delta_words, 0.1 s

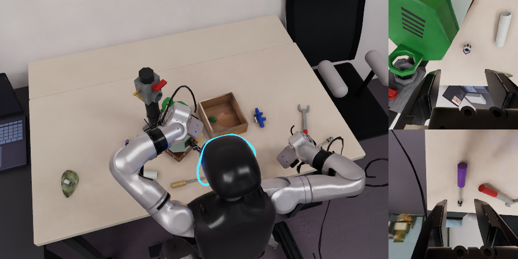R 389 1002 539, 44 86 27, -52 0 86, 32. L -94 840 528, -35 88 33, -24 26 -93, 57. Camera 1067, 0 85 53, 100 0 0

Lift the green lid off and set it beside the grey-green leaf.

R right 1 open 1 L right 25 up 20 away 37 tipnear 2 cw 14 tipleft 12 open 1
